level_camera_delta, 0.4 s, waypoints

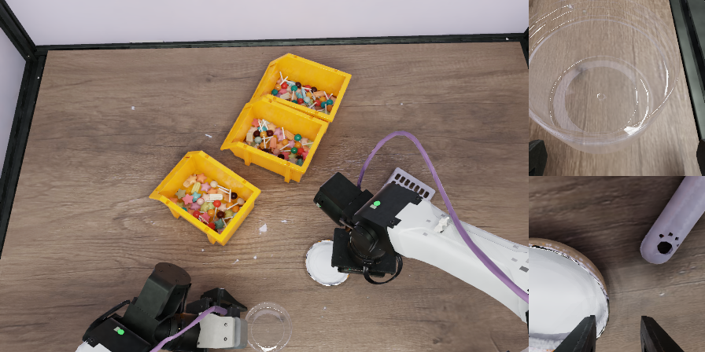R 165 813 196, 3 100 -3, 99 -3 -14, 25. L -41 820 74, 79 62 -3, 1 -6 -100, 88. Camera 849, 0 91 42, 100 0 0

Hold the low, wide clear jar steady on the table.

R496521503503499503495 L533502513505498484500
